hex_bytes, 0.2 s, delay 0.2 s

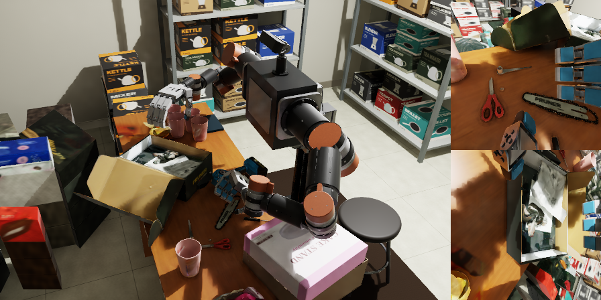R -243 1054 1811, 0 99 -16, 87 7 49, 126, tips -101 -37 149, -153 -186 136, -124 -204 134, -97 -224 130. L 31 1176 1307, -58 80 -18, -48 -15 86, 54, tips -100 61 138, -109 131 141, -79 142 138, -50 155 133. Camera 1305, 0 56 83, 100 0 0

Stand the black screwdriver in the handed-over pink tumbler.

80080080080080080018D80080080080080080080080080080080080067F823856800631983BDB8028117F682E7B67E18257C17E181E7C67E0
